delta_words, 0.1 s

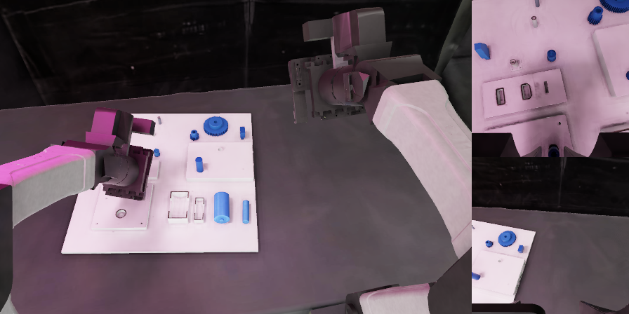R 150 486 503, -16 66 73, 98 0 22, 73. L -203 674 448, 9 84 53, 98 1 -18, 27. Camera 706, 1 77 63, 100 -1 0

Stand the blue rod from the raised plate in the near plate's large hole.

R right 0 L right 1 up 9 away 1 tipaway 1 open 1
